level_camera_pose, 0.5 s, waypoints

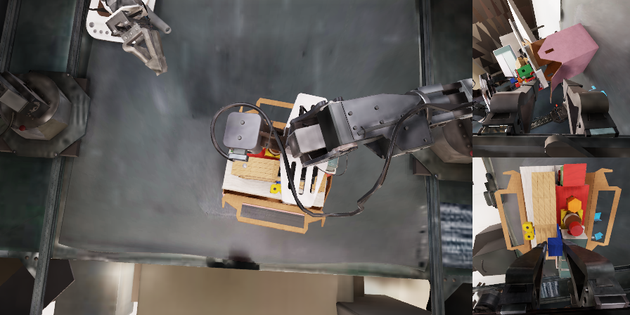R 90 630 121, -11 99 2, 20 0 98, 17. L -135 714 316, 59 31 -74, 8 90 44, 31. Camera 928, 1 98 20, 100 -1 0
R523657280489599502520500598017 L466679329559531426508590544031

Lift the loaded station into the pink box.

R525662280490599502520500598000
